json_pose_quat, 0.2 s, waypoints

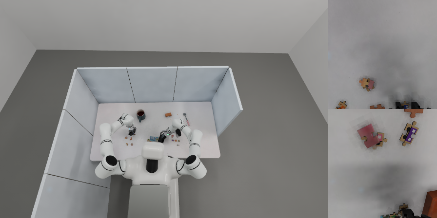R 308 -34 12, -17 47 -86, -98 -4 17, 0. L 383 208 17, 1 0 -100, 89 -45 0, 21. Camera -163 -49 1430, 50 -2 -87, 0 -100 2
{"right": {"position": [0.308, -0.034, 0.012], "rotation": [0.111, -0.682, 0.683, 0.235], "gripper": 0.000}, "left": {"position": [0.383, 0.208, 0.017], "rotation": [0.000, 0.852, 0.523, 0.004], "gripper": 0.021}}

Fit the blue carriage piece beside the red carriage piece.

{"right": {"rotation": [0.111, -0.683, 0.683, 0.235]}, "left": {"position": [0.381, 0.205, 0.013], "rotation": [0.002, 0.852, 0.523, 0.001], "gripper": 0.020}}
